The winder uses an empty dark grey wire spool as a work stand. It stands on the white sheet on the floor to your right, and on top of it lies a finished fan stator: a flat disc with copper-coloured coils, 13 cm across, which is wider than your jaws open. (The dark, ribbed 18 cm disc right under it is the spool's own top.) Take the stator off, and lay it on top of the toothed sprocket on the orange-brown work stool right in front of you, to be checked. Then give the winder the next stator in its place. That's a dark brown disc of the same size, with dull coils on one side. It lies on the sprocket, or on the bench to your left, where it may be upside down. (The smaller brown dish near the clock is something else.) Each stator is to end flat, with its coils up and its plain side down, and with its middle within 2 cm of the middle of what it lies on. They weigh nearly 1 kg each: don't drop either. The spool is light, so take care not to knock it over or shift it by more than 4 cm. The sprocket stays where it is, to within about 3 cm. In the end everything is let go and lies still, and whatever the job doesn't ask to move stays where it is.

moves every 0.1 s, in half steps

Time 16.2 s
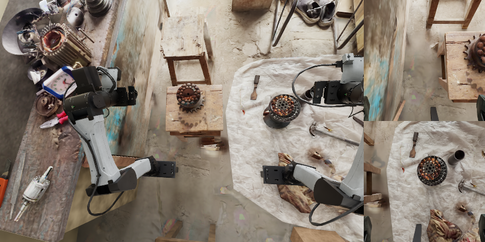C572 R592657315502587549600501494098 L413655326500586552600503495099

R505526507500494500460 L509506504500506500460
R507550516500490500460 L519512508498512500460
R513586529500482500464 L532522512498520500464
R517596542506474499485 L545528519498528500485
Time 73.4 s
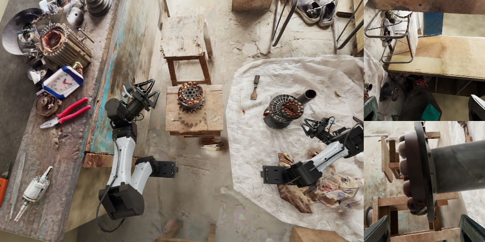C572 R628789321436511576504599489064 L441668337564512576507401510084

R504498503
R504498503
R504498503
R506496509497498495460
R509494516492496490460
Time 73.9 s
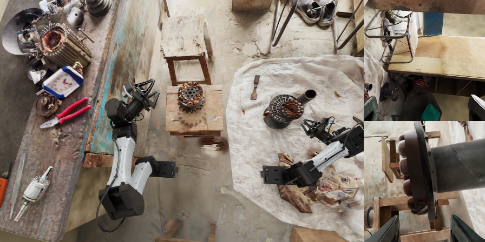C572 R628789321436511576503599488036 L441668337564512576507401510084

R513492527487490483460
R522494537484486475475
R523502543482482468486
R515508541477480469500
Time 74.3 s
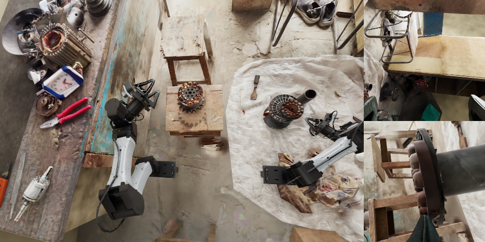C572 R631784325433522571512597481000 L441668337564512576507401510084

R512516533476482473500
R513518529480486476500
R498518524485492483500
R484516521490496488500
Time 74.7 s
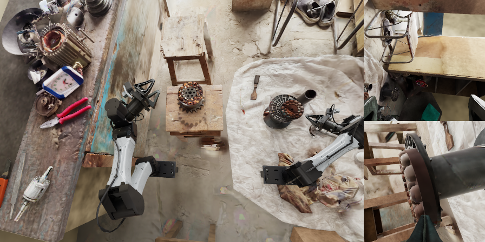C572 R631785329431534564522594473000 L441668337564512576507401510084

R473514525496498491500
R474512532499498492500
R477510534502498490500
R479506537504500491500
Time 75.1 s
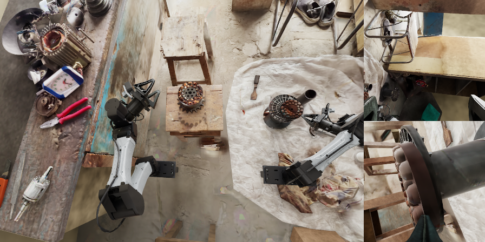C572 R627786330431537563523593470000 L441668337564512576507401510084

R468506541505498493500
R459506543505496493500
R457504545505496495500
R457502545507498497500
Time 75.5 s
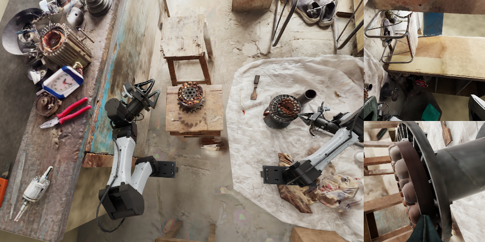C572 R622787333432539561525592469000 L441668337564512576507401510084

R472498540507500497500
R486496534509500498500
R513488519509500498500
R534478504511500496500
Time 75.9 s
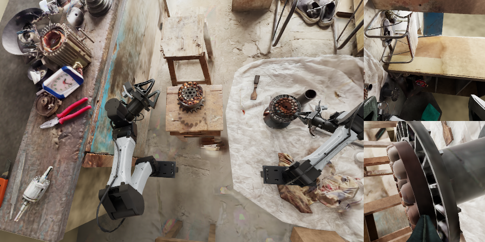C572 R620787334432540561525591468000 L441668337564512576507401510084

R541446499512502490540
R538422493511504484540
R534388490508506477540
R538368501510506467540
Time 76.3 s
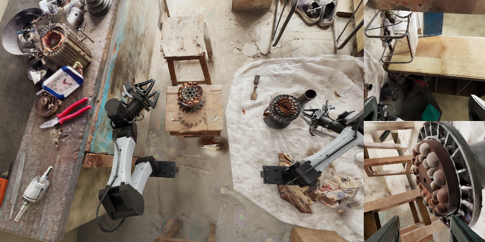C572 R624774331434541563528591469056 L441668337564512576507401510084

R541380508511506463540
R541404510509506465533
R531454508504506476517
R518492503501504486507
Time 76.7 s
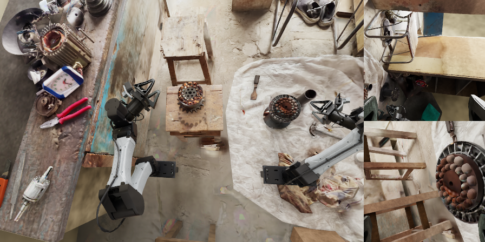C572 R628756332442547566540588473098 L441668337564512576507401510084

R512512502499502492500
R508514503499502494500
R509512506501502494500
R509510506501502494500
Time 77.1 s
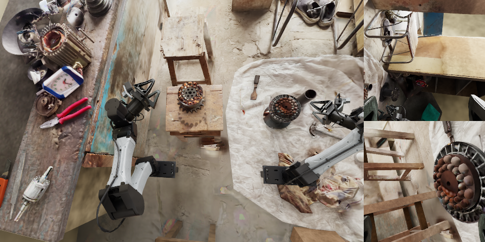C572 R628757332443548566541587472098 L441668337564512576507401510084

R507508505
R504508503
R502506502
R498504500
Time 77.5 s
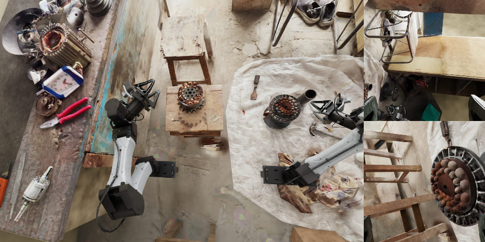C572 R630758333444549567543586472098 L441668337564512576507401510084

hold
R496502499
R496502499
hold
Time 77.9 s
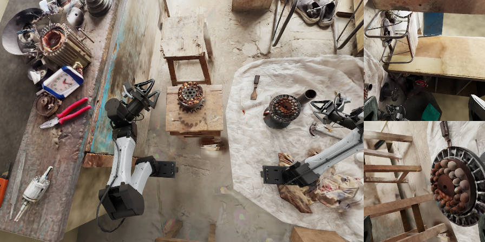C572 R630758333444549567543586472098 L441668337564512576507401510084

hold
hold
hold
hold
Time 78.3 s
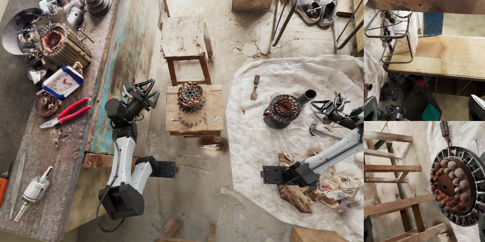C572 R629758333444549567543586472098 L441668337564512576507401510084

hold
hold
hold
hold
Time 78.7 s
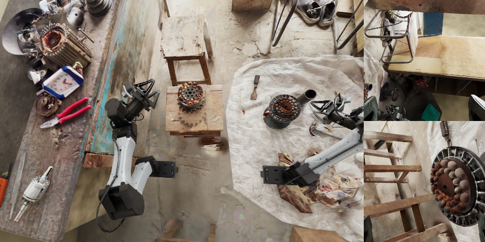C572 R629758333444549567543586472098 L441668337564512576507401510084

done
